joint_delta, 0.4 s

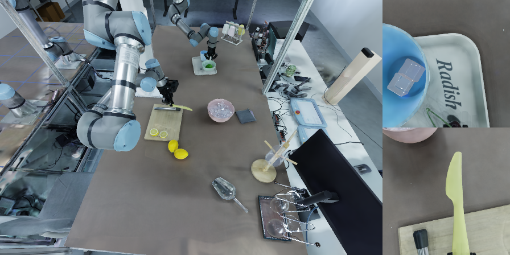R joints 7 -106 142 -83 78 96, 233 -352 168, 27 -4 -96, -18 -98 -1, 21. L joints -46 -111 -89 -101 -117 -146, 515 388 32, -1 10 -99, 100 7 0, 18. Camera 418 -1145 1008, -3 58 -81, 100 7 1

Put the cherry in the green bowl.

R500500500500500500479 L478502434574489522499
